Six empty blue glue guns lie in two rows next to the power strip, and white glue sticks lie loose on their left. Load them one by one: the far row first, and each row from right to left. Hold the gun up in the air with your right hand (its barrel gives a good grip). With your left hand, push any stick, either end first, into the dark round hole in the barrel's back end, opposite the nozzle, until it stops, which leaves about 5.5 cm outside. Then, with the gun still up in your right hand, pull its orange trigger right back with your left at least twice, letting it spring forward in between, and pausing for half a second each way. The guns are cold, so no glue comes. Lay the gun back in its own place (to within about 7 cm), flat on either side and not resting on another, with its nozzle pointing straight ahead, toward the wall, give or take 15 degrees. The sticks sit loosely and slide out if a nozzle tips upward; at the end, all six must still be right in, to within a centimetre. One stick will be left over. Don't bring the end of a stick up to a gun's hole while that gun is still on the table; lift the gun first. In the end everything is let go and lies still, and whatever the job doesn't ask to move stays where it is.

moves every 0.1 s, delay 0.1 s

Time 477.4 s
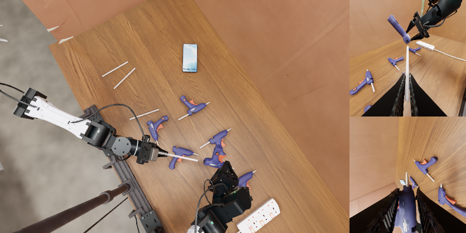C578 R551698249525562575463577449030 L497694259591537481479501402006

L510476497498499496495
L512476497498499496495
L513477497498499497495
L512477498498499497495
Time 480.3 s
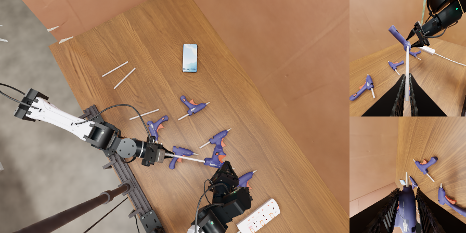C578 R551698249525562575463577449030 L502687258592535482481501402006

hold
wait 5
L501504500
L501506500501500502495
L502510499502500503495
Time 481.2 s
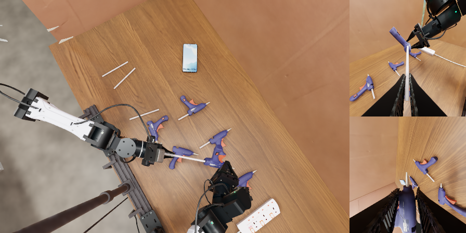C578 R551698249525562575463577449030 L502686258592534482481500402006

L502514499502500505495
L503516499502500505495
L503516499502500505495
L503517499502500506495
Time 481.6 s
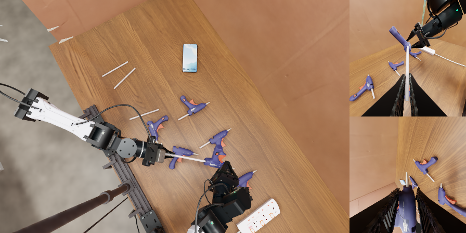C578 R551699249525562575463577449030 L503688258592536482481501402006

L502516499502500505495
L501514499502500505495
R498499501 L501512499502500504495
R498499501 L503503500503501509495
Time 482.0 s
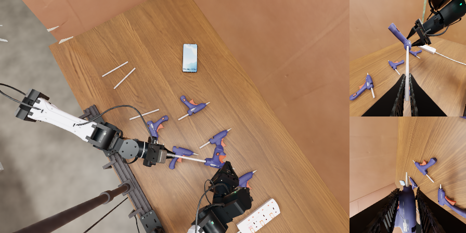C578 R552699249526562574463577448030 L503690258591538483481502402006

R498499501 L505494500504501514495
R498499501 L509482499503501514495
R498499501 L512481499502501513495
L510489499500501508495
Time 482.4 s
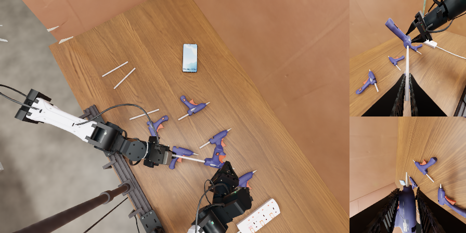C578 R551699249525562575463577449030 L505686258583554484479503402006

L508495499499501504495
L504497499
L503497499
L502498499
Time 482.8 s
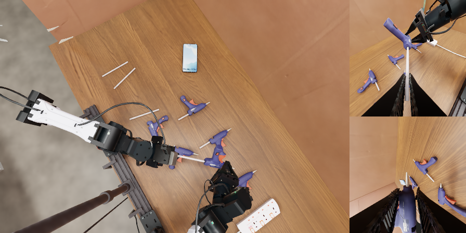C578 R551699249525562575463577449030 L506686258582555484479503402006

L502498499
L502498499
L501498499
hold
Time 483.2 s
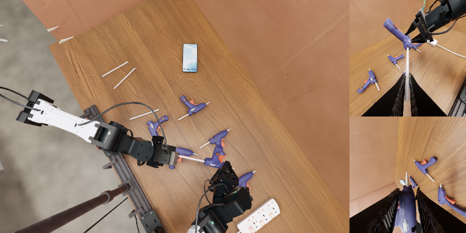C578 R551699249525562575463577449030 L507686258581556484479502402006

hold
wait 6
L502501501500500499508
L503502501
L505503500
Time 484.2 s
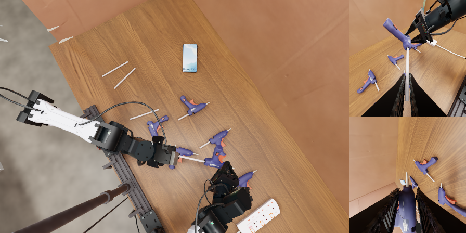C578 R551698249526561575463578449030 L507685257581555483479501402006

L508504500
L511505499
R498501501 L513505499
R495500503502498502490 L511504499
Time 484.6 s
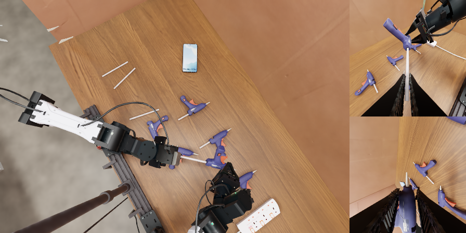C578 R553699247530562572463577449030 L509686257581555482478500402006

R492500505502496502490 L511503500
R494500503501497501490 L509502500
R498501501 L509503500
R500502499 L509503499
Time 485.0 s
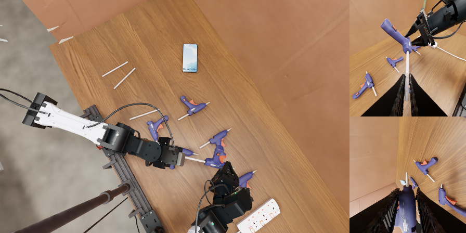C578 R551698249525561575463578449030 L513687256582555482479500402006

R500502499 L509503500
R501502499 L508502500
R501502499 L505501500
R501502498 L503501501
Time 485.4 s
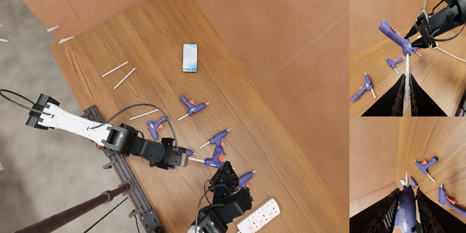C578 R551698249525561575463578449030 L515687256581555482479500402006

R501502498 L502501501
R501501499 L502501501
R501501499 L502500501
R502501499 L502500501
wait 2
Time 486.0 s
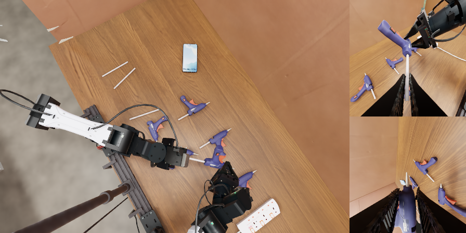C578 R551699249526561575463578449030 L515687256581555482478501402006

hold
hold
hold
hold
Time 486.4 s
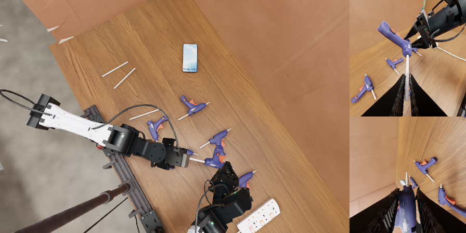C578 R551698249526561575463578449030 L516687256582555482478501402006

hold
L510502500
L517503498
L518503497
L515503498
L513503498
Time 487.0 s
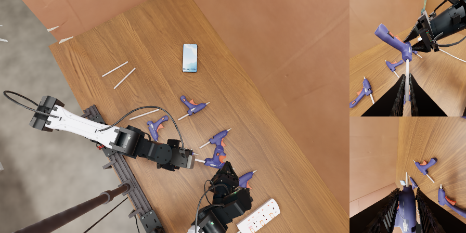C578 R552698249526561575463578449030 L522688254582555483478502402006

L513503498
L511502498
L507502499
L506502500
